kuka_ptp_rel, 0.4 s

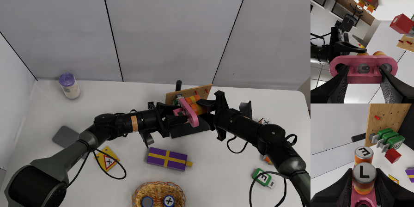R joints 9 94 -62 79 32 5, 424 -116 256, 60 65 -47, -47 -20 -86, 38. L joints -25 114 -72 71 -52 100, 400 -47 255, 28 -95 -15, 81 32 -49, 48. Camera 76 8 942, 46 3 -89, 5 -100 -1

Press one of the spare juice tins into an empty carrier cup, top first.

R: PTP_REL {A1 0.59, A2 -0.30, A3 0.18, A4 -0.09, A5 -0.33, A6 0.18}
R: GRIP(65.5)
L: PTP_REL {A1 0.31, A2 0.19, A3 -0.34, A4 0.39, A5 -0.22, A6 -0.29}
L: GRIP(3.5)
